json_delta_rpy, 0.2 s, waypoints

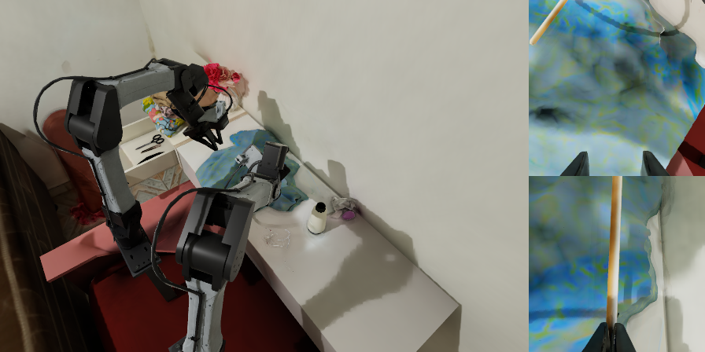R 431 122 214, 51 58 -64, 80 -5 59, 4. L 332 261 281, 27 -50 -82, -87 -50 2, 28. Camera 47 -360 935, 38 51 -77, 80 -60 0

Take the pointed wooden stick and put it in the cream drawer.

{"right": {"position": {"x": -45.9, "y": 44.1, "z": 34.4}, "rotation": {"roll": -1.7, "pitch": -18.8, "yaw": 15.8}, "grip": 0.00}, "left": {"position": {"x": 0.0, "y": 0.5, "z": 0.0}, "rotation": {"roll": -0.1, "pitch": -0.3, "yaw": -0.1}}}
